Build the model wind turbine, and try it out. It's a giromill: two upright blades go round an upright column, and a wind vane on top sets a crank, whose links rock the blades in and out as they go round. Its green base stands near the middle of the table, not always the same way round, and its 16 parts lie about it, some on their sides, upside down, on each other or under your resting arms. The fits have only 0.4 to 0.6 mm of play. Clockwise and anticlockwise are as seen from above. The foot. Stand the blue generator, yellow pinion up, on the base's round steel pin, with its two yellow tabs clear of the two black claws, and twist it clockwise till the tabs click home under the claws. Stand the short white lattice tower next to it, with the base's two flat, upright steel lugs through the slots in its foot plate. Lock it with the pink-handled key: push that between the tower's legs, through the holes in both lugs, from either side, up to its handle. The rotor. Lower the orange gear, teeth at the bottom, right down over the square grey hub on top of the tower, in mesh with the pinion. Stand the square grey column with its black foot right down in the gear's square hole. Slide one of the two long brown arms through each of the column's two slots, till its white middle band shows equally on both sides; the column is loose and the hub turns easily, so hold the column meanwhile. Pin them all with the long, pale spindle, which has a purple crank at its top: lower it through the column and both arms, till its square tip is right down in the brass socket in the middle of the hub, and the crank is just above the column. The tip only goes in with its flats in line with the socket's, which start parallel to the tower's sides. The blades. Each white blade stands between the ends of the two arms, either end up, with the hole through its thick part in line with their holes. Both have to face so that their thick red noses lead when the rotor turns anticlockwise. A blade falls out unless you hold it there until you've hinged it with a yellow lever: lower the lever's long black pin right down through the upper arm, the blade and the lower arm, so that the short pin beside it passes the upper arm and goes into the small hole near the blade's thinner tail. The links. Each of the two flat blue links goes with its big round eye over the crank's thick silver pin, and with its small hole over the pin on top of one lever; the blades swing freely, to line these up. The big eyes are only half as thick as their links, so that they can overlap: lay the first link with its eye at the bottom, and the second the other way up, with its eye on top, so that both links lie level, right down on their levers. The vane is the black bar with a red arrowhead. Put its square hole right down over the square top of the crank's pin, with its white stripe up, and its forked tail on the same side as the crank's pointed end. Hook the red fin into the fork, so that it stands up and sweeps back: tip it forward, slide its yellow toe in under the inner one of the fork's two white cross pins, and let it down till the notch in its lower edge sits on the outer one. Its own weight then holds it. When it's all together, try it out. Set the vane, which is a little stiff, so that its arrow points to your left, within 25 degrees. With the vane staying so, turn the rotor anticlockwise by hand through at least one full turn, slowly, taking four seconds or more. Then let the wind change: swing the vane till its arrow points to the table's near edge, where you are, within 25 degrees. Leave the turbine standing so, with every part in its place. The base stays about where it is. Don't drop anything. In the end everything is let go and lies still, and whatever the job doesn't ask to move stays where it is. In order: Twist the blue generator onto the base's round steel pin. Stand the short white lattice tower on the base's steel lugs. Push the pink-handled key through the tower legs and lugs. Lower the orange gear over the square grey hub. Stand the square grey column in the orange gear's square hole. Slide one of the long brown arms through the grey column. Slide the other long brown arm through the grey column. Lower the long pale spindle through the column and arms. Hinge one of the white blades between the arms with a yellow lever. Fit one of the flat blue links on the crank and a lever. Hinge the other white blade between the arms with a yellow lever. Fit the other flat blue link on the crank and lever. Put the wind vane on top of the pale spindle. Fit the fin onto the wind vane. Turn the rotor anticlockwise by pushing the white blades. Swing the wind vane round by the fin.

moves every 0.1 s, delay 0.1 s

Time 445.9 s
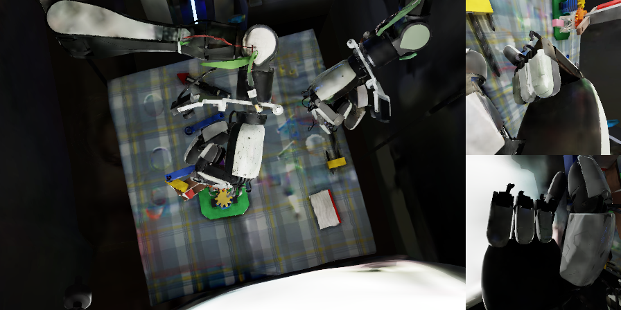C578 R488718294453587486475502597010 L559762322507597475403500476025

R499501500
R498501499
R498502499
R498502499
R499503500
R499503500
